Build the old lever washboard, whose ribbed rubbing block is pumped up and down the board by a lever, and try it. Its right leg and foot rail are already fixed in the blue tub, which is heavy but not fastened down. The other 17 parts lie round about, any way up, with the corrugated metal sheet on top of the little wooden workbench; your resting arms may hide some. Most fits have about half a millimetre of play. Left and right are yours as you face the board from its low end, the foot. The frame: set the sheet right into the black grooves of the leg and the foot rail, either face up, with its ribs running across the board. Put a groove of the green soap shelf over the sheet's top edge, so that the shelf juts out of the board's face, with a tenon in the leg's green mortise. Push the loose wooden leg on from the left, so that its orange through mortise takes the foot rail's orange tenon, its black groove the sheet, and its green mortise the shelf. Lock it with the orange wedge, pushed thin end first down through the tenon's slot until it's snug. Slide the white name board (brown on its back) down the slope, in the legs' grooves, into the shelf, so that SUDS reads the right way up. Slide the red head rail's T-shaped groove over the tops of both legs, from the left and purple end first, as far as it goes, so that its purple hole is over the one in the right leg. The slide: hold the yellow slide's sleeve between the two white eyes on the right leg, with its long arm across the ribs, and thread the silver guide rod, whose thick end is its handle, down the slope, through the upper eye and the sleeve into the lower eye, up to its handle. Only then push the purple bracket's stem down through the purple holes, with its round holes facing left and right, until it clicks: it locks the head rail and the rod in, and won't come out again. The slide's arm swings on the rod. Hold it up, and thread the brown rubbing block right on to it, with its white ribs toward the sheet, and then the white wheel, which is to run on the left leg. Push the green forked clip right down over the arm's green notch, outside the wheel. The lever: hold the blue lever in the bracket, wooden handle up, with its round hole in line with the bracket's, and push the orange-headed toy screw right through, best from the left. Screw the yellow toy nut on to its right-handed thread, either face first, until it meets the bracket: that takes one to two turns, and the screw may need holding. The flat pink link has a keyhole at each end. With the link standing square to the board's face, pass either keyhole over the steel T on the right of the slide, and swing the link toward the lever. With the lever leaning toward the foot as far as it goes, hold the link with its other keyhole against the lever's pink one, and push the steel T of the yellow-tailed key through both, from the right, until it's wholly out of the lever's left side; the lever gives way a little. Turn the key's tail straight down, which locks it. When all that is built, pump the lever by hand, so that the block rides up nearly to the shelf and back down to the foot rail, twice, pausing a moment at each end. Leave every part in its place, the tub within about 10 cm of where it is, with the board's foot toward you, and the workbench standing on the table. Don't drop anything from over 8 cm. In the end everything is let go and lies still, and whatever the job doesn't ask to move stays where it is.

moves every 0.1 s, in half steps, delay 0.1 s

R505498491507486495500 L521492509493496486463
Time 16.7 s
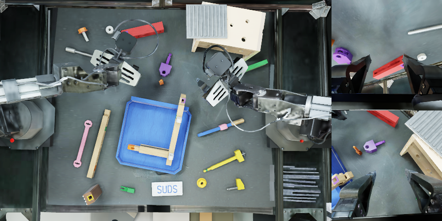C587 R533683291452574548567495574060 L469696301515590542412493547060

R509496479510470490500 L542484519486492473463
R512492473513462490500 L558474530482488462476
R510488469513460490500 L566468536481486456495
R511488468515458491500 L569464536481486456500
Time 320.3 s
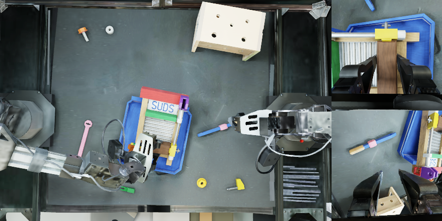C587 R553676253462593500408462494032 L499696230546586523481535408036

L500502503495510478490
L499498502498506490490
hold
hold
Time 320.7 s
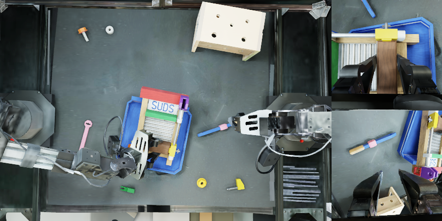C587 R553676253462593500408462494032 L499697230554582520481535408036

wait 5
L497498500500500497514
L497498500500500497508
L499498502498500499506
L493500502
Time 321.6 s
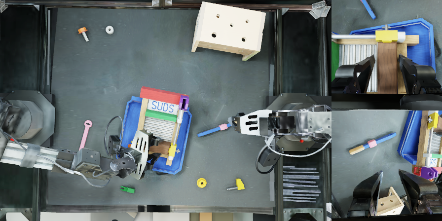C587 R553676253462593500408462494032 L499696230555581519481535408043

L495502503
L496498502
L498496499
L500494500
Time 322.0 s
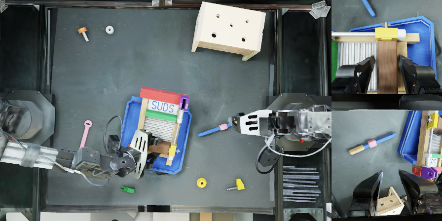C587 R553676253462593500408462494032 L499697231554582519481535408043

L500496500
hold
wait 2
L488480496
L476460491
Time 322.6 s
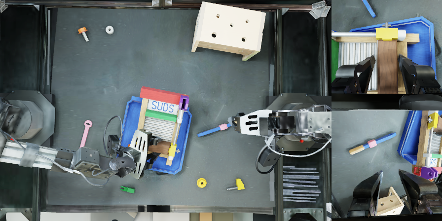C587 R553676253462593500408462494032 L498696231554582519481534408043

L474446500500496497500
L478442508497494495500
L487438535492484491500
L493434562488476490500
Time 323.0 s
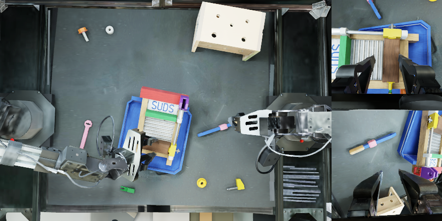C587 R553676253462593500408462494032 L495685232556580520486533407043

L495434591486466489500
L492436607485462487500
L491450599486464489500
L490460588486468491500
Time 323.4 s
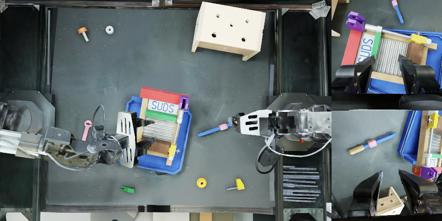C587 R553676253462593500408462494032 L493674249558578525508525404043

L489470579488470493500
L492482551493480496500
L492486551493480496500
L489486558491476495500
